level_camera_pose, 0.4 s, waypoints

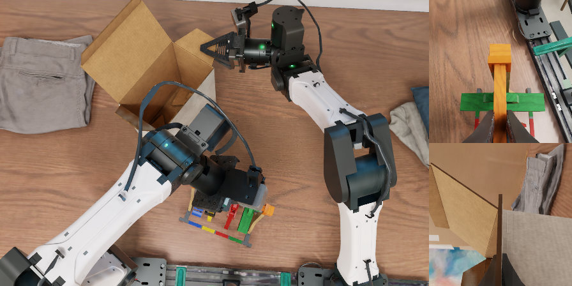R -21 713 437, -99 11 12, 13 98 16, 3. L 51 710 105, 61 74 -27, -34 -6 -94, 8. Camera 921, 0 96 30, 100 0 0
R495678359401511512513598516003 L513677276561574473466494406008

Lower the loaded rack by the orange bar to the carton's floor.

R495678359401511512513598516000 L513658286571570498497499400000
